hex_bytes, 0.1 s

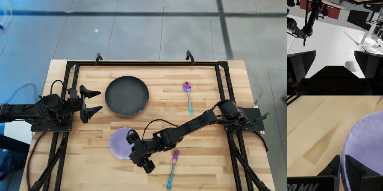R -55 949 102, -67 71 -23, -51 -21 84, 7. L -200 813 336, 97 -5 23, -21 26 94, 80. Camera 1030, 0 91 40, 100 0 0

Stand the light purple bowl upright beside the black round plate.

7858437AD7837DA891FFF800800800800800800000
